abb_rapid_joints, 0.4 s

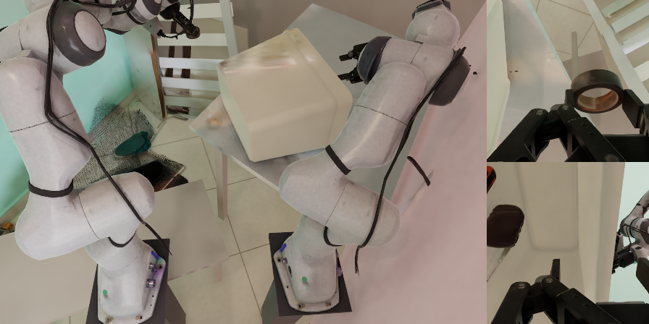R joints -35 47 -8 -74 57 59 -48, 543 -422 251, -8 97 -21, -1 21 98, 78. L joints 24 37 -39 -90 -7 144 54, 775 80 252, 33 -47 -82, 82 58 -1, 53. Camera -300 -9 916, 58 -7 -81, -7 -100 4
T_ROB_R: MoveAbsJ [-35.1,46.6,-7.6,-74.3,56.6,58.5,-48.4], vmax, fine, tool0;
T_ROB_R: g_MoveTo 78.0;
T_ROB_L: MoveAbsJ [23.8,36.7,-39.2,-89.6,-6.7,143.6,53.6], vmax, fine, tool0;
T_ROB_L: g_MoveTo 53.0;

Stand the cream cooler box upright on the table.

T_ROB_R: MoveAbsJ [-35.0,48.1,-6.3,-70.9,59.3,58.5,-46.0], vmax, fine, tool0;
T_ROB_R: g_MoveTo 77.6;
T_ROB_L: g_MoveTo 12.6;
